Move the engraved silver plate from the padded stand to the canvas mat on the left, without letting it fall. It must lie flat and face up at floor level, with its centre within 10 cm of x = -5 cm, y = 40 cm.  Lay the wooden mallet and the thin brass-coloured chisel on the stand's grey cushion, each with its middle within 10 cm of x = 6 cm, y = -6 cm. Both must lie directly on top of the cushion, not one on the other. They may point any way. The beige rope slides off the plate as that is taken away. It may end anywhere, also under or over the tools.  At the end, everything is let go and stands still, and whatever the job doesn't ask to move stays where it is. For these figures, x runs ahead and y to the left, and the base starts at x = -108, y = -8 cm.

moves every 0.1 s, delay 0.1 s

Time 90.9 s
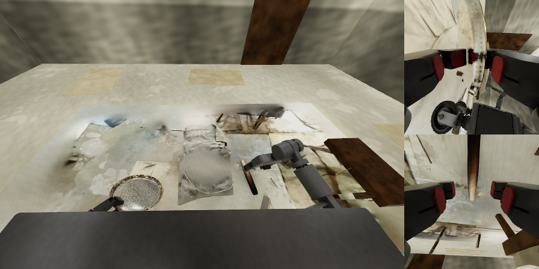C548 R603720365496596526401501483106e616628269 L391709307555523580512403519002e364625220 E500548

Le505502495
Le504501496
hold
hold
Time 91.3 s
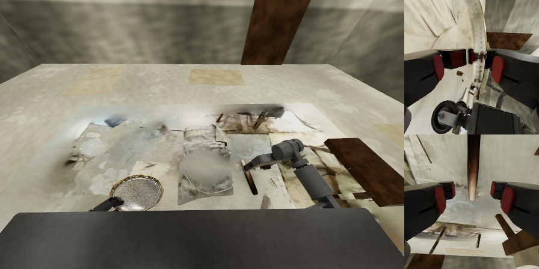C548 R603720365496596526401501483106e616628269 L391709307555523580513403519002e364625220 E500548

hold
hold
R500503500 L501506502
R500505500 L503512504
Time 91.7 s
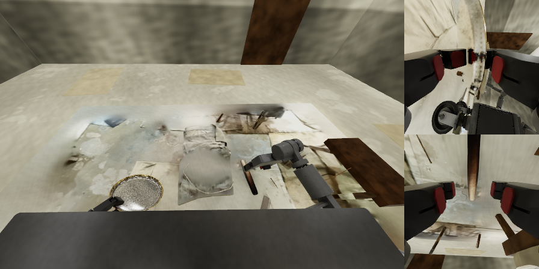C548 R603720365496596527401501483106e616628269 L391710307555523581513403519002e364626221 E500548

R500505501 L503513505
R500506500 L503514505501499500499
R499505500 L503513505
R500504500 L501509503
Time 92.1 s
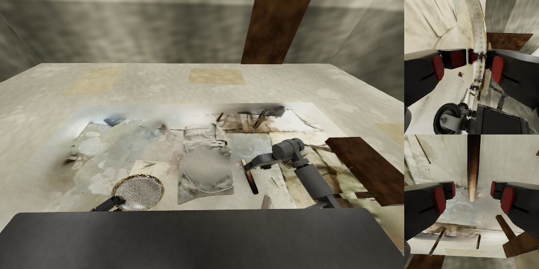C548 R603718365496596526401501483106e615626269 L392710310555523581513403519002e362624225 E500548

R500502500 L497506498500500501499
R500503500 L495509493499501501499
R499503500 L494511492498501501499
R500505500e500503497 L494512492497500502499e499501497
